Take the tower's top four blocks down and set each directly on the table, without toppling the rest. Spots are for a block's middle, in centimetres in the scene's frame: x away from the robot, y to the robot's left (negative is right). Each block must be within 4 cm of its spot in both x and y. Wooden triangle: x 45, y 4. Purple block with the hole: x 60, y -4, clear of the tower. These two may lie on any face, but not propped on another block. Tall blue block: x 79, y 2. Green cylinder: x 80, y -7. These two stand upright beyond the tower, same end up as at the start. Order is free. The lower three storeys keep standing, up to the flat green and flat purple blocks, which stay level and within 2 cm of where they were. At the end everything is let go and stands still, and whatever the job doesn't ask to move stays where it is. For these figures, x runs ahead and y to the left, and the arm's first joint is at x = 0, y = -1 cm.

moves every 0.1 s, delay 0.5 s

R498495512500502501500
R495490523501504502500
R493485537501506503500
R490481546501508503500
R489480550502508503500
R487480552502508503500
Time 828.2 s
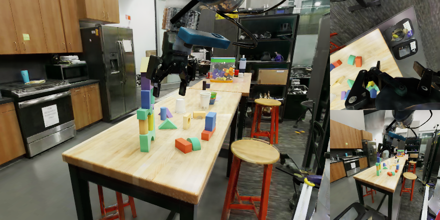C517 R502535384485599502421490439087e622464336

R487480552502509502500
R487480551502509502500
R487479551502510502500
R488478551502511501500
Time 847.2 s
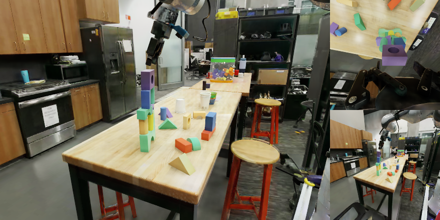C517 R484521458468595505481499402087e590467370

R492514504
R492514504
R492513504
R493510504
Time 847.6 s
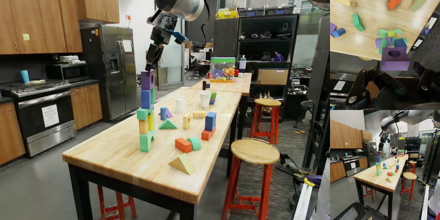C517 R483525458468595505481499402087e589467370

R493507504
R493505504
R493504504
R493504504
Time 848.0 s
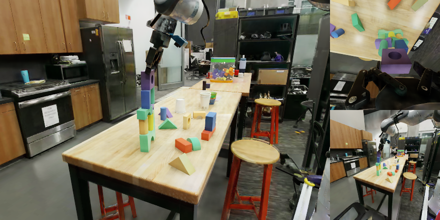C517 R483528458468595505481499402087e589467370

R493504504
R494504503
R496503502
R498501501
hold
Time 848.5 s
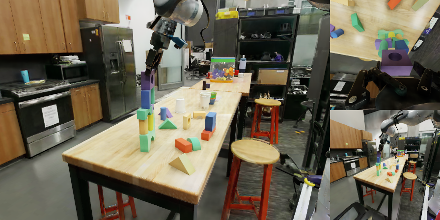C517 R483529458468595505481499402087e589467370

hold
hold
hold
hold
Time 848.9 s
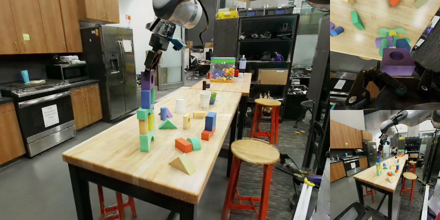C517 R481530459467594506481500402087e588467371

hold
hold
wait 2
R500499499500500500460
R500499499500500500460
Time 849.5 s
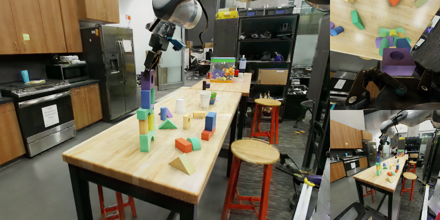C517 R481530459467594506481500402087e588467371

R500499500500500500460
R501499500500500500460
R501499500500500500460
R501499500500500500460
R501495499
